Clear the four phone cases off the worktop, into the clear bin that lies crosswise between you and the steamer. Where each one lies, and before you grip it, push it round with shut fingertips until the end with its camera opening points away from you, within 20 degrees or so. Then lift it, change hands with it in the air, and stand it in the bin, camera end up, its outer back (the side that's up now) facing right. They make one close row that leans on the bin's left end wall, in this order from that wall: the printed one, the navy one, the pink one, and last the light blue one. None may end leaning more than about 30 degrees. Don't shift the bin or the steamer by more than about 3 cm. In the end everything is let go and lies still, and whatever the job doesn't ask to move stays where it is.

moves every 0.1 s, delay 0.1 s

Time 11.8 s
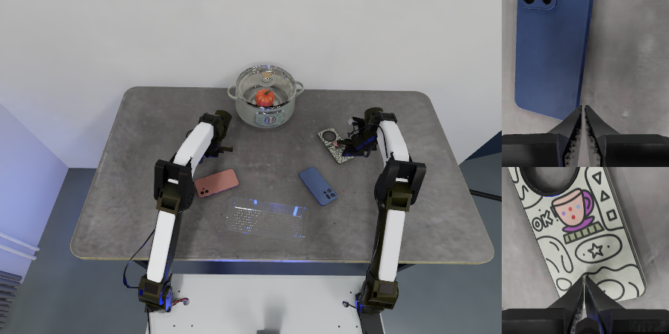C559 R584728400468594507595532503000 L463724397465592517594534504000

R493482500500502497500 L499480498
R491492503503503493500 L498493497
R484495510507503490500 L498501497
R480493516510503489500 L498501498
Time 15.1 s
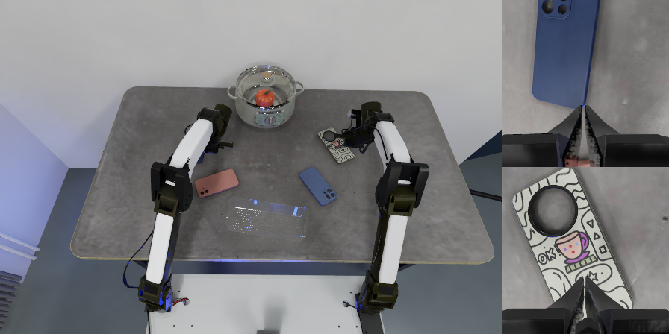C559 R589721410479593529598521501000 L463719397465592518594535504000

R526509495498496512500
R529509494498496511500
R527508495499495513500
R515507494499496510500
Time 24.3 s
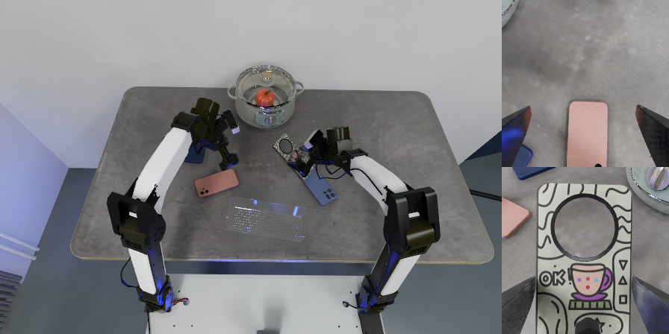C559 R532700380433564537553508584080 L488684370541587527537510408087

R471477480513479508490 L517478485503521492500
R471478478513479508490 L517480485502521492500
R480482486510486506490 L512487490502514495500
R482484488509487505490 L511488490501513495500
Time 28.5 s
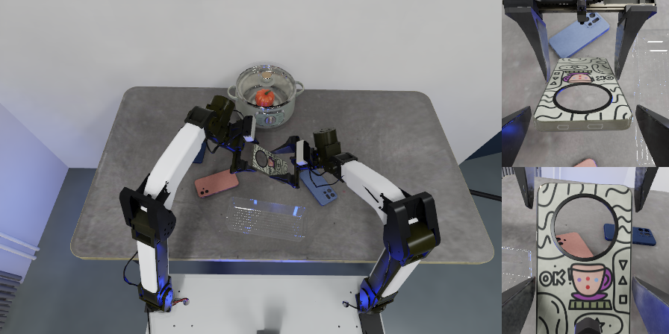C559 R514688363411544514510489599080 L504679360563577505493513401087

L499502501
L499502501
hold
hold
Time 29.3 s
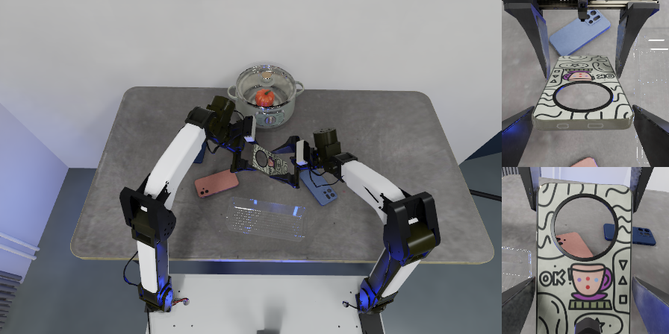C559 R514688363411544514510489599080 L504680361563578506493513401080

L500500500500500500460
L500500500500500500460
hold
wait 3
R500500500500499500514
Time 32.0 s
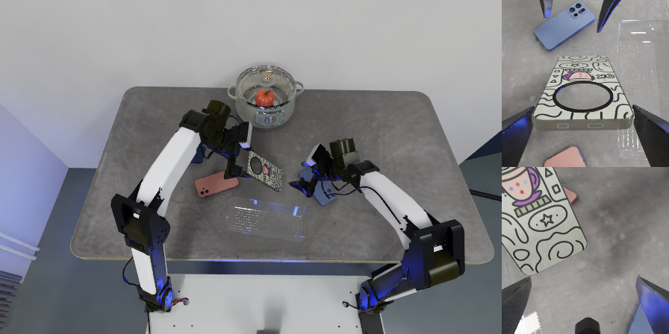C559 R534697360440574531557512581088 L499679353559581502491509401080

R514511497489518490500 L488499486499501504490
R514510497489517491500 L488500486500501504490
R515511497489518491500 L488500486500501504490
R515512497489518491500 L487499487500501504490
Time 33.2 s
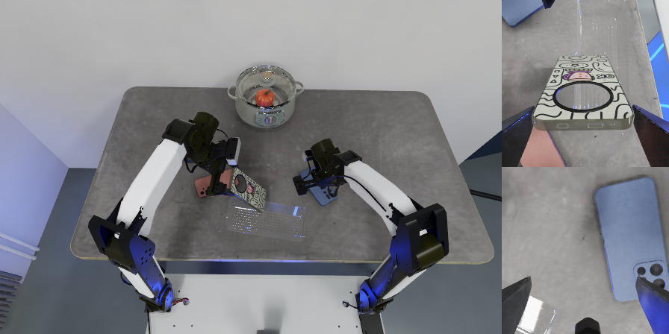C559 R549713358489598514597507523088 L488677338550587497487504401080

R510507496494510494500 L493500493
R510506498494510494500 L493500493
R511507497494510494500 L493500493500501502490
R509505497496507495500 L495500495
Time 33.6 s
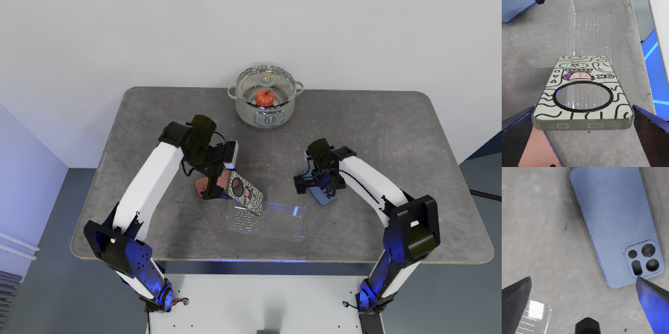C559 R552716357496600506599503512088 L486677335549587496487503401080

R508504498497506496500 L495501496
R508504499497507496500 L494500495500500503490
R509504499496507495500 L494500494
R509504499496507495500 L493500494
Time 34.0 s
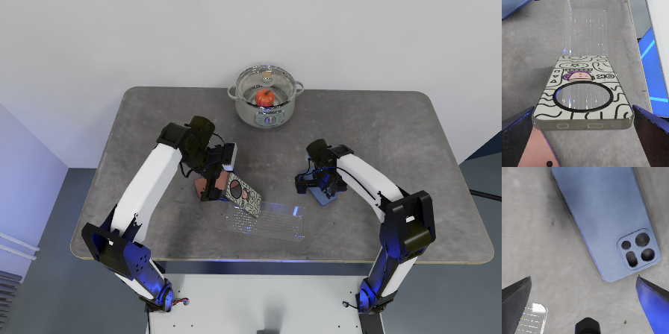C559 R554718357500600501600499504088 L484677334547588496486503401080

R508503498497506496500 L494500495
R506501499498503497500 L496500497
R504500500 L497500499
R503500500 L498501500
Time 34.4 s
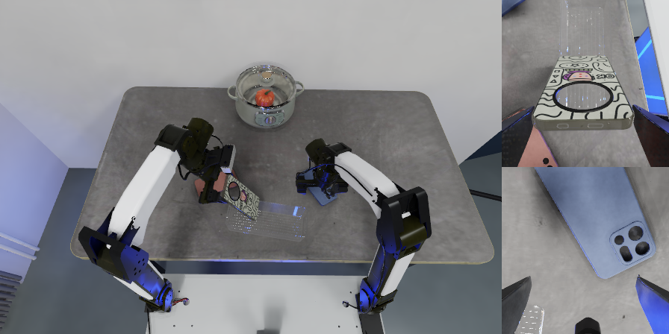C559 R555719356503600498600497500088 L484676332547588496486503401080

R503499500 L498501500
R503499500 L498500500
R503499500
R503500500
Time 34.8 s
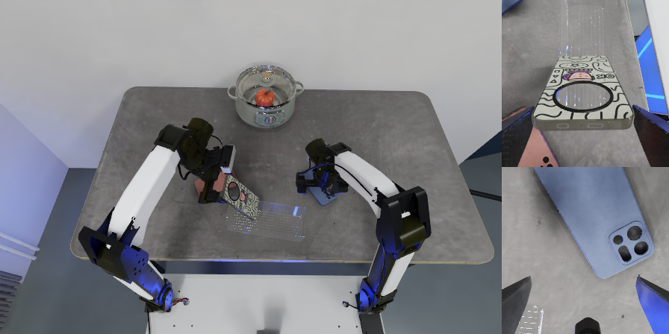C559 R556719356504600498600496500088 L483677332546588496486503401080

hold
hold
hold
hold
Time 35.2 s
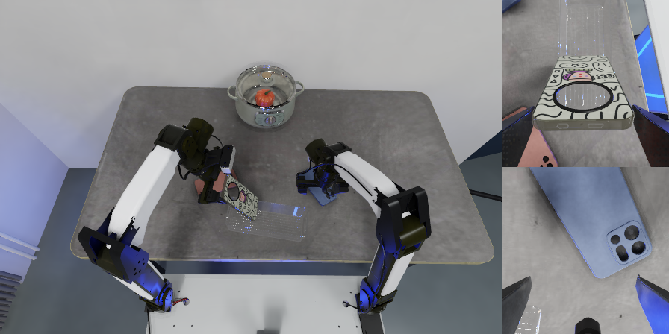C559 R556720356504600498600496499088 L483676332546589496486503401080

hold
R499502499501500500460 L500503500500501503490
R497505497501500500460 L501505500500501506490
R495508496501500500460 L501507500501500507490
R494510495501500501460 L501508499501499507490
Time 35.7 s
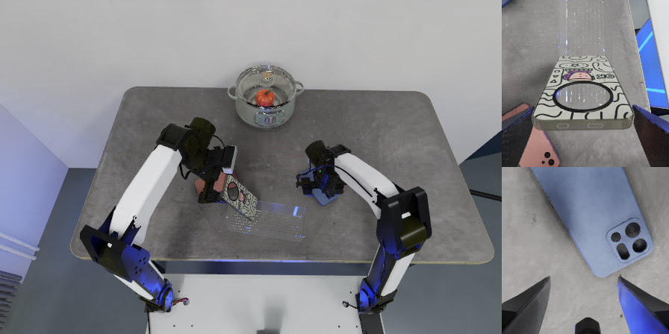C559 R556721355505600498600495500043 L483678332541591496485503401080

R494512494501500501460 L501509500501499508490
R494512494501501501473 L501509501501499509490
R493510495501501501492 L501510501501499510490
R494508497 L501510501501499510490
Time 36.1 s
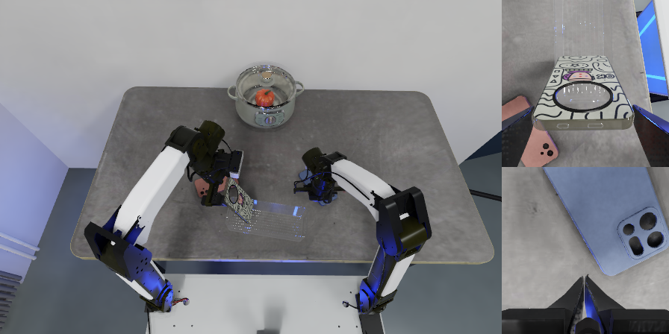C559 R554726352505600498600495499000 L484681332531595498484503401080

R496510499 L501510501501499510490
R499514501 L501511501501498510490
R500513503 L501511501501498510490
R501510503 L501512500501498509490
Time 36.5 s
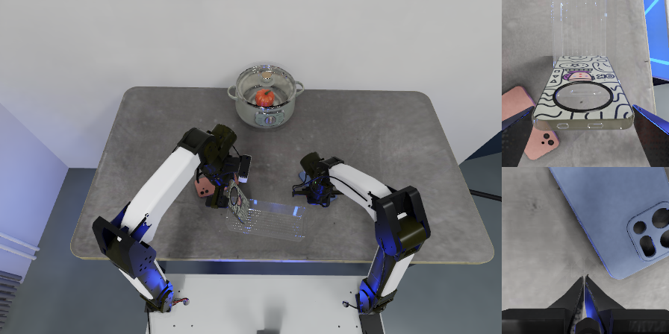C559 R554730351505600498600495499000 L484684332519598500484503401080

R505505505 L500513501501499509490
R508503506 L499513501501499508490
R517502511503499497500 L497515501501499507490
R525501514506499494500 L496515501501499505490
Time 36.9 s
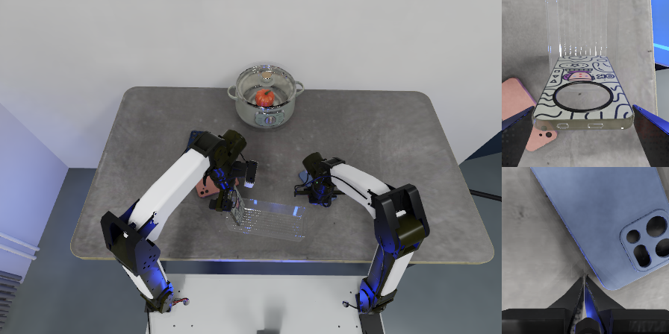C559 R557731353505600499600495498000 L484688332509600501484502401080

R530501518510499492500 L496514502501499503490
R535501523513500490500 L496511502501499502490
R533500526515499491500 L495507502
R530500528517499493500 L493504503500499498490
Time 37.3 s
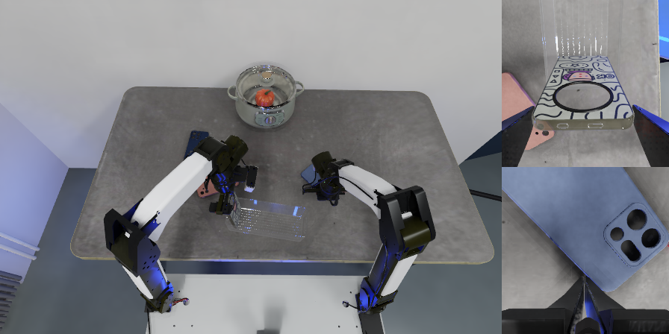C559 R567732359512599512599488498000 L483693332506600501484502401080

R528499531513499498500 L492503503
R521499532509498504500 L494503501500500496490
R511500521505498504500 L498503500
R501491509502498503500 L501502500
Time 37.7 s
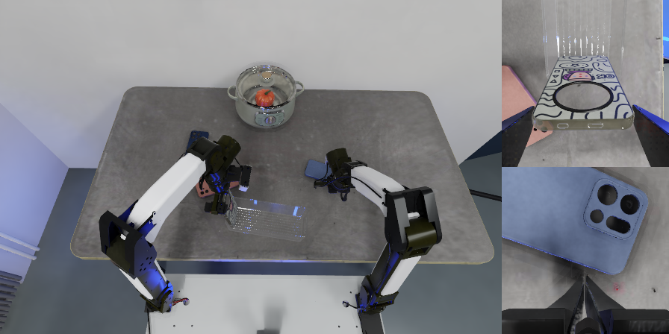C559 R577731369513596524599487496000 L479694333509600501485502401080

R495483503 L502502500
R497480501 L502502499
R497484499 L501502499
R497488498 L501501499
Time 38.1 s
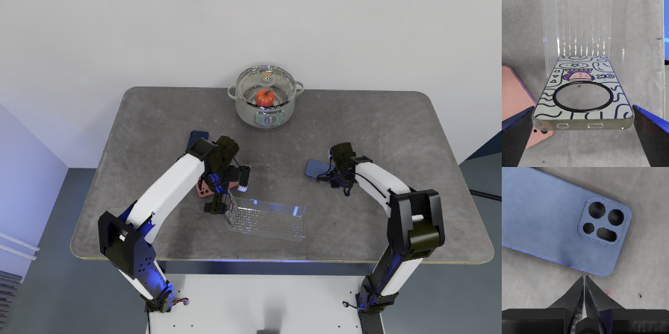C559 R577725370512596525599488496000 L479695333509600501485502401080

R497490499 L502501500
R497491500 L502501500
R497492500 L502501500
R497492500 L501502499
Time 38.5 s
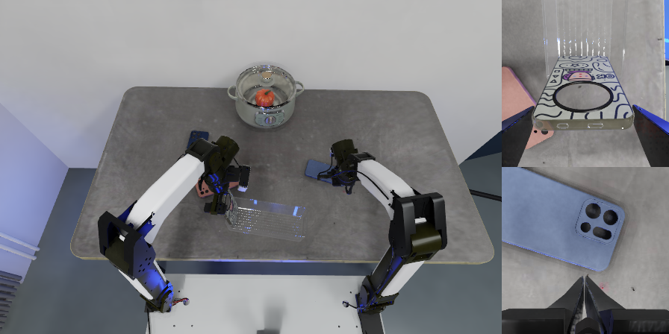C559 R577721370512596524599488496000 L480695333509600501485503401080

R497491500
R497493500
R497496500
R497499500
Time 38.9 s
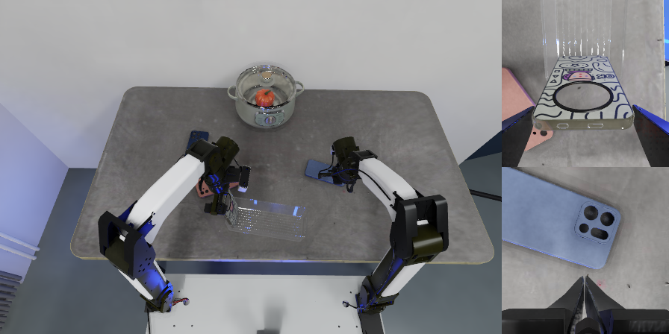C559 R577719369512596524599488496000 L480695333510600501485502401080

R497500501
R497499501
R497500501
hold
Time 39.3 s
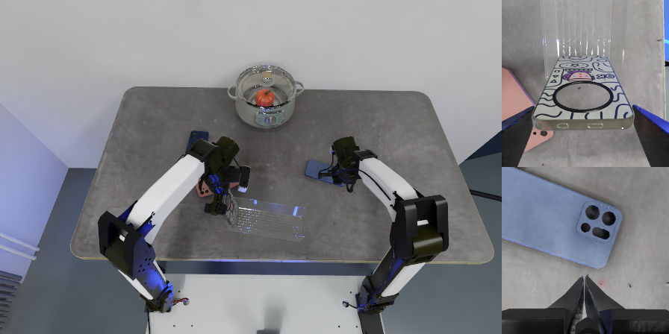C559 R576719369511596524599489497000 L480695333510600501485502401080

hold
hold
hold
R495502511498499505500 L500500500500500501514
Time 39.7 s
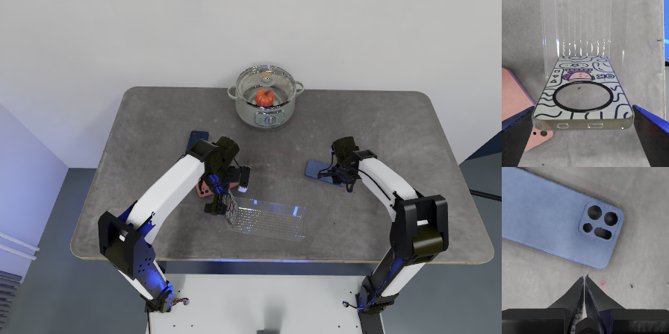C559 R576719370511596524599489497000 L480695333510600501485502401080

R490505522496498511500 L500500500500500500509
R487509529494498516500 L498491502501500500508
R486511529493498518500 L496482503
R489508518495498513500 L496485501
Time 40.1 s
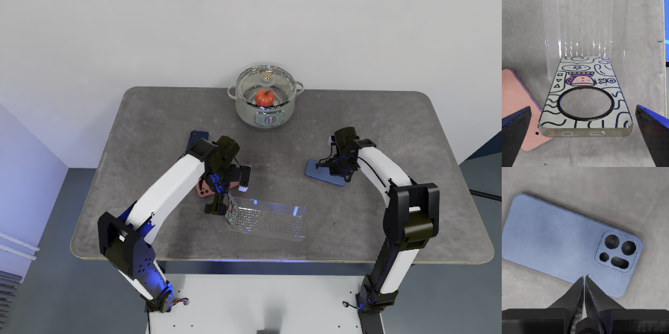C559 R572720381494598520600507499000 L480692334511599503485504401087

R489508518494497513500 L492487503500497500500
R486508525493497516500 L489485507500494500500
R489509518494498513500 L491488506500495500500
R490509516493498513500 L488497509500492499500
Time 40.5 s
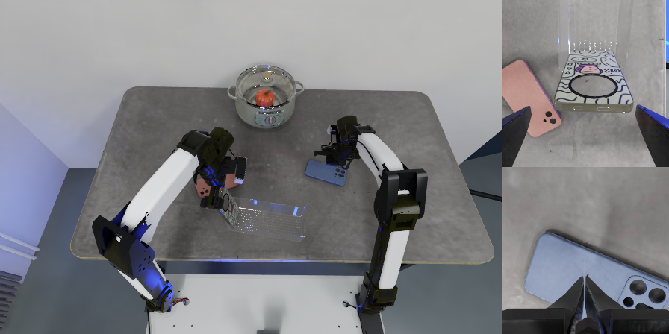C559 R568723390476596515597524501000 L477686336512599505490506401087

R487508524493497515500 L484503515500488499500
R489509517494498513500 L487503514500489499500
R490509513493498512500 L488504515500489499500
R488507520494498514500 L485507518500487498500
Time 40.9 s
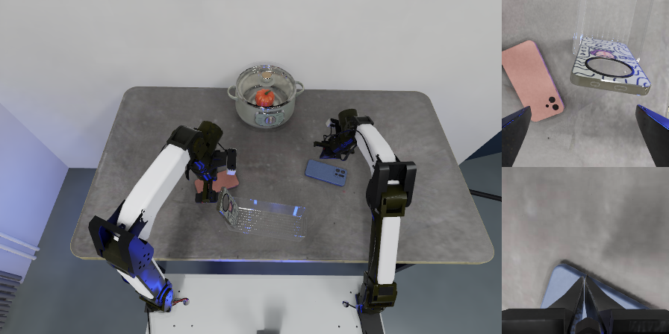C559 R564724399461592509592539501000 L473687340512599506502506400087

R490513511495498511500 L481508522501484498500
R495518497495499505500 L481508523501483498500
R499514494496499501500 L482509522501483498500
R498511496496499501500 L482509522501484498500
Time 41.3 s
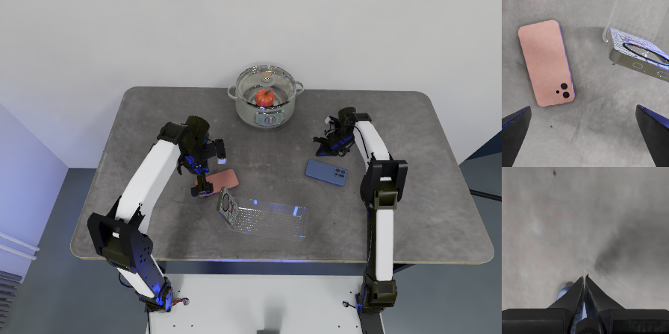C559 R562728402454588505589547501000 L466690349513599511523508403087

R497508492495498500500 L482509523501484498500
R495506486494498500500 L482509523501483498500
R491504476490497498500 L483509524501483497500
R488502469486497496500 L484508524502483497500
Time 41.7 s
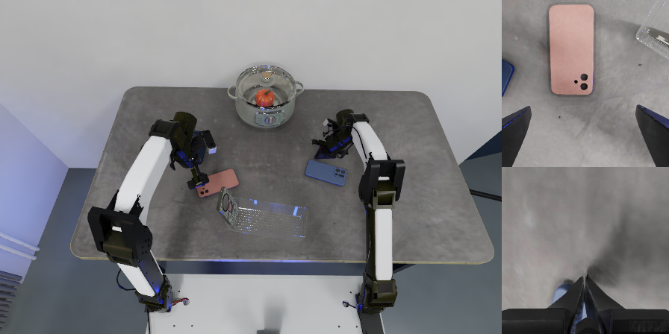C559 R560731398454589498589546499000 L460693357513598515543508410087

R488500465485497491500 L485510525502483497500
R490502462484497487500 L486511525502483498500
R494504467487498483500 L488512526501483498500
R499504473490498481500 L489512526501483498500
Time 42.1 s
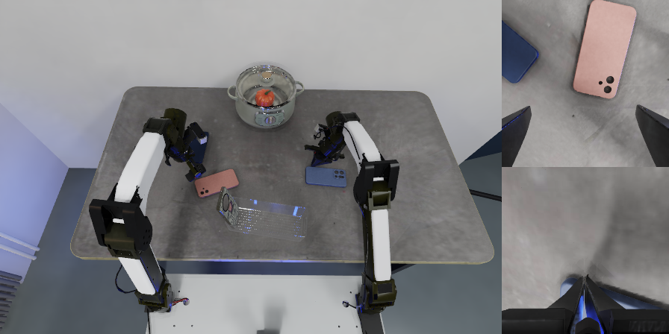C559 R555730389466593485594534498000 L456697366512597519561508421087

R502503477492499480500 L490513526501483498500
R503502479493499480500 L491514526502483498500
R503502476494500480500 L492516527502483498500
R504502472494500480500 L493516528502482499500
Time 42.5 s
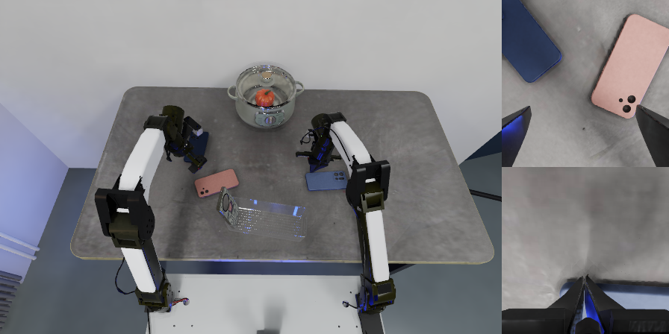C559 R555731383489597480599511500000 L454702376512597523576506435087

R505502467492500481500 L494517528502482499500
R507502464491500482500 L495517528502482499500
R511502463491500485500 L496518528502482499500
R513501464492500488500 L496518528502482499500
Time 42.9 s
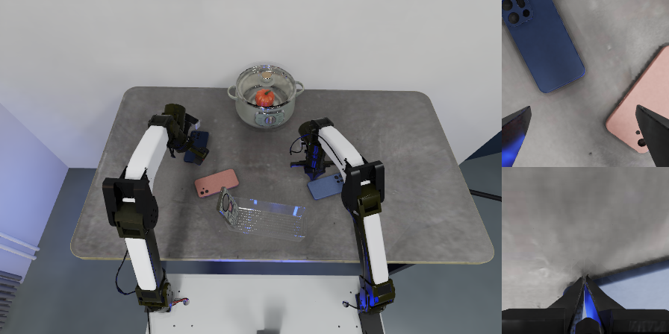C559 R556732372509596474600491501000 L453708386508596527588505453087

R514500470496500491500 L496518527502482499500
R513500474499500492500 L497518527502482499500
R509490486501500495500 L497517526501484499500
R505482495500501497500 L497516523501486499500
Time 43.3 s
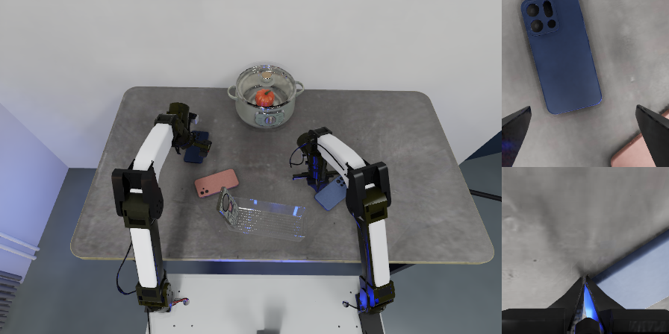C559 R559731363516595472599484502000 L453714396505595530596504471087

R504480498 L497513517501488500500
R504483496 L497510513501490500500
R505486495499500498500 L497508511501493501500
R504488495 L497508510501494501500
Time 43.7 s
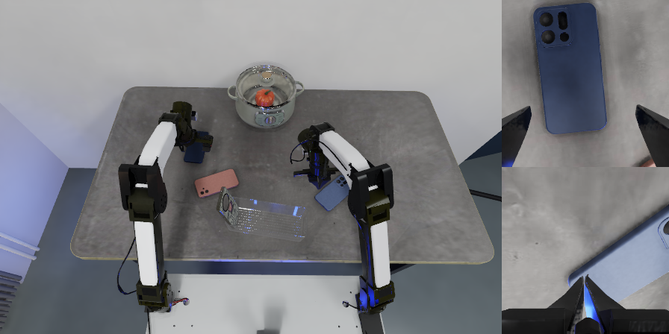C559 R559725364516595473599484502000 L453717401504595531598502482087

R504489496 L497507508501495501500
R504491496 L498507508501496501500
R504491496 L498506508500496501500
R504491497499500498500 L497507508500496501500
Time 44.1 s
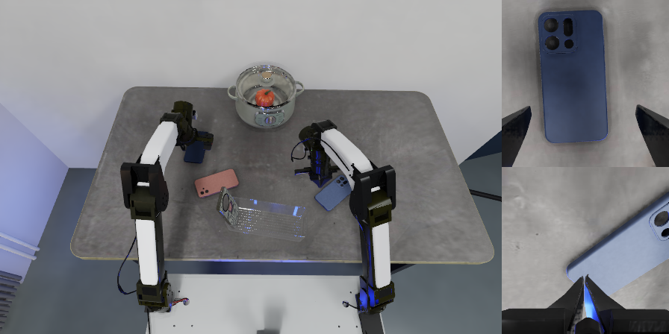C559 R559722363516595473599484501000 L453718404503595532599501487087

R504492497 L497507505500496501500
R504495497 L497506503500497502500
R503497496 L497504502
R503499496 L497504502
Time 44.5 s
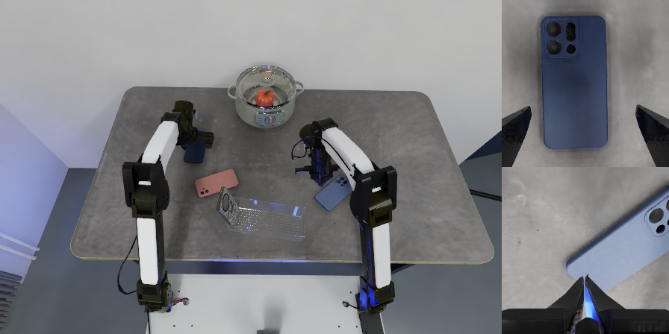C559 R559720363516595473599484501000 L453719405502595532599501489087

R504499497 L497504502
R504499497 L497504502
R504499497 L498503502
R503499498 L499502501
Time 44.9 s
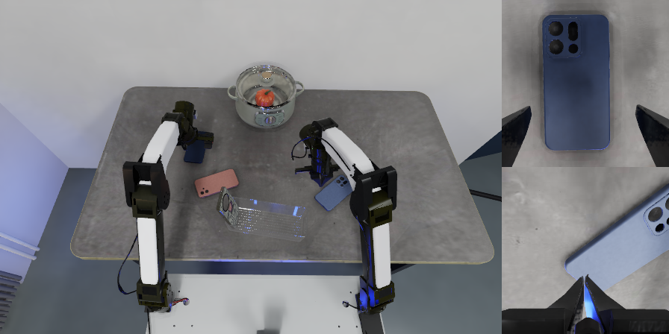C559 R559720363517595473599483502000 L453720405501595532599503490087

R502499499
hold
hold
hold
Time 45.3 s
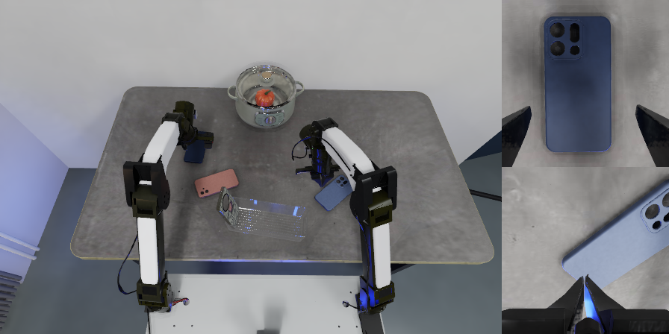C559 R560720363517595473598482502000 L453720405500595532599503490087

hold
R511503499505501504500 L499502501
R523506498509500507500 L499503502
R531507503515500511500 L499504503
R531509506517499513500 L498503504
R518507507512498510500 L498501504
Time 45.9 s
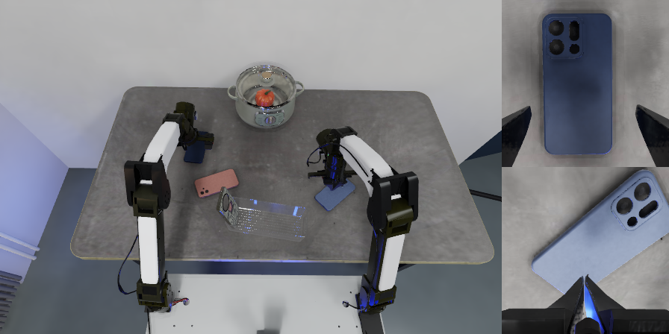C559 R572722360508598484600491497000 L453722406500595532599503490087

R518506507513498510500 L498501503
R523508504515497512500 L499502504
R520504506512498510500 L499502503
R520504508513498510500 L498502503
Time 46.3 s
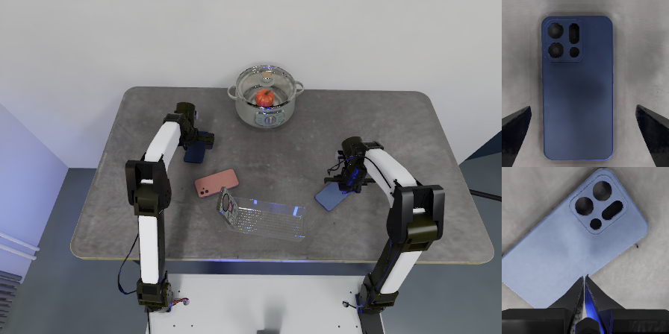C559 R582724360498600498600502496000 L453723407500595532599503490087

R523506505515497512500 L498502503
R521504505513498509500 L499502503
R518503508514497509500 L499502503
R519504507515497511500 L499502504
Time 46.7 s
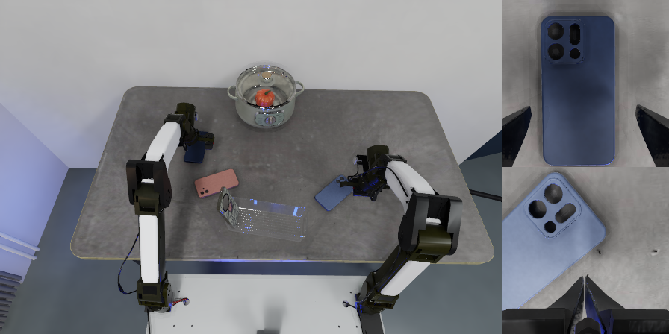C559 R590726359487599510599514498000 L452724407500595532599503490087

R516507507511498508500 L499503504
R503510509507497503500 L499503503
R494509509504496502500 L499502502
R494508508503498501500 L499502502
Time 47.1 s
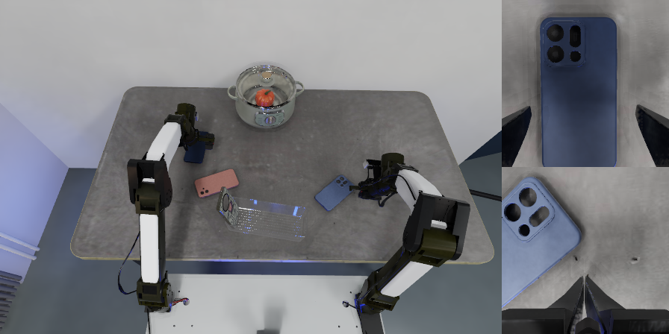C559 R595730359482597517598519499000 L453725408500595532599503490087

R492503511503498501500 L499503502
R490501514503498501500 L499504502
R485499521501499503500 L499504502
R481499527499499505500 L500503502
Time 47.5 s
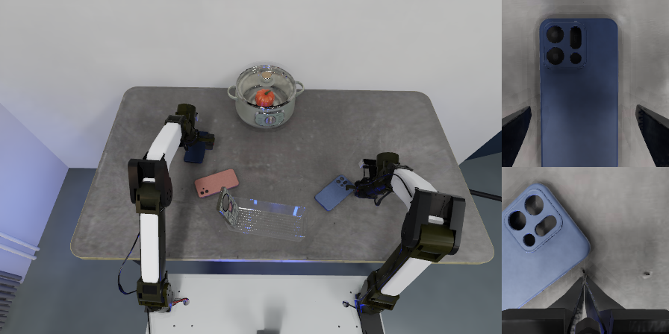C559 R592731363481596518598519501000 L452727409500595532599503490087

R477499527496498506500 L500502503
R474499524495498507500 L499502503
R472500521494498507500 L499502502
R470500519494499507500 L499502502
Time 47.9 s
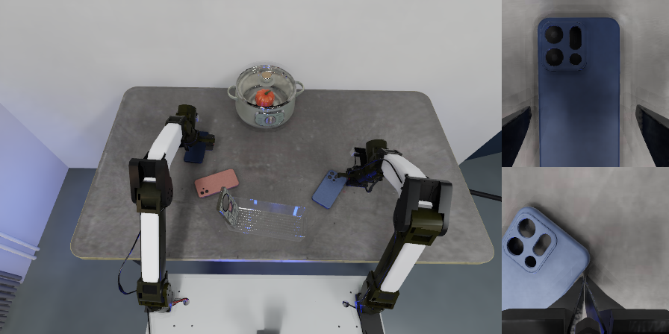C559 R584731373476596512597524501000 L452728409500595532599503490087

R468500517493499506500 L500502502
R467500515493498505500 L500503502
R465500512492498504500 L499502502
R465501509492499504500 L499502503
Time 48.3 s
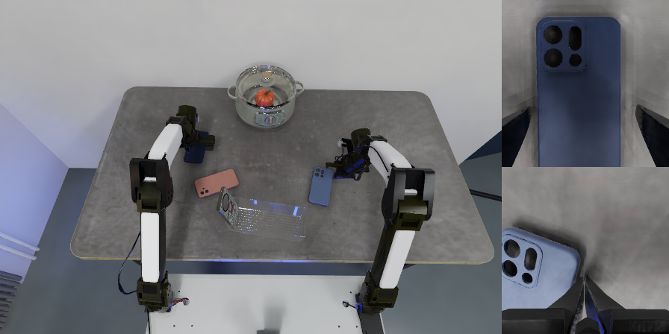C559 R574731380472596503596528500000 L453729409500595532599503490087

R477491504495499503500 L499502503
R489483500497500503500 L499502502
R496480500 L499501502
R497482500 L500501502
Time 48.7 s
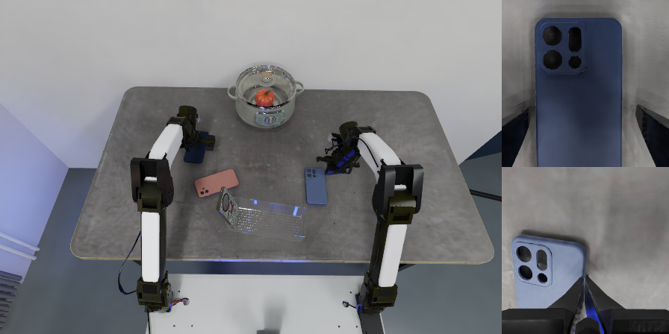C559 R568727381471596498596529499000 L453730410500595532600503490087

R497485500
R497488501
R496490501 L499500501
R496490501
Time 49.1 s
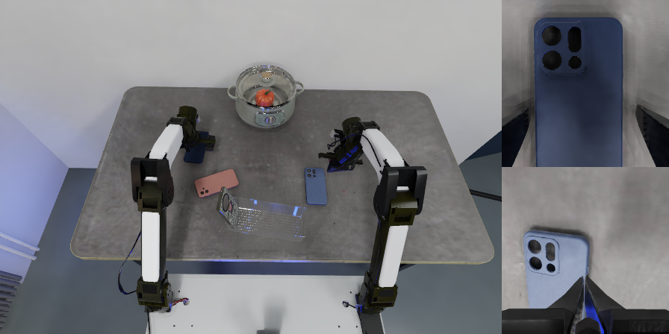C559 R569722381471596497596529498000 L453730410500595532599503490087

R496490501 L499500501
R496490502 L500501500
R496492502
R496495501
